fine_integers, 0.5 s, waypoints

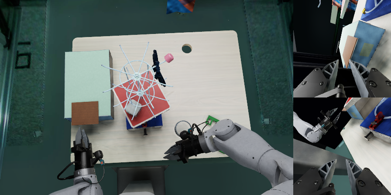R 164 -117 118, -22 85 -48, 63 -25 -74, 24. L 272 217 139, 97 15 -18, -14 -24 -96, 28. Camera 149 -38 1163, 23 -1 -97, -5 -100 0
16420,-11750,11774,-19010,-8376,-1984,2378,27161,21705,13896,-15750,10824,-11592,2847

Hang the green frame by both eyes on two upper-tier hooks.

17091,-17492,11906,-18085,-12577,-2043,2318,26767,21095,12319,-13765,11528,-11787,2818
